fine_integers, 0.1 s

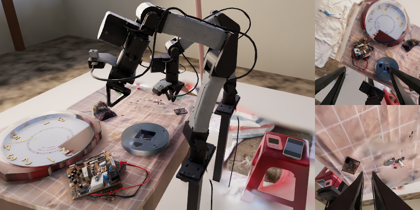R 234 -58 57, 0 0 -100, 94 -33 0, 21. L 222 394 296, 41 20 -89, 47 -88 2, 98. Camera -200 939 644, 39 -77 -50, -89 -45 -1
23396,-5839,5744,25619,18167,72,2080,22206,39443,29619,-28705,-7242,-6994,9820

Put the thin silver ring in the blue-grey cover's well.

27079,-7320,6334,22829,21575,-51,2128,22236,39448,29608,-28712,-7233,-6993,9820
